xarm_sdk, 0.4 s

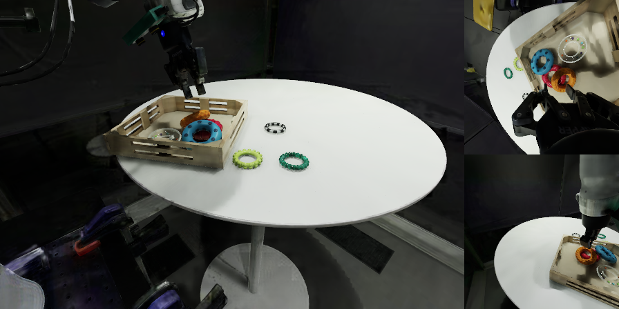R 484 200 109, 3 -38 -92, -17 91 -38, 51. Camera 167 -317 291, 55 64 -53, 75 -66 -2
arm.set_servo_cartesian([484.0, 199.6, 108.9, -157.4, -1.9, -170.4])
arm.set_gripper_position(493)

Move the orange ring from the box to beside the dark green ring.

arm.set_servo_cartesian([487.1, 200.4, 105.4, -157.6, -2.1, -170.3])
arm.set_gripper_position(486)
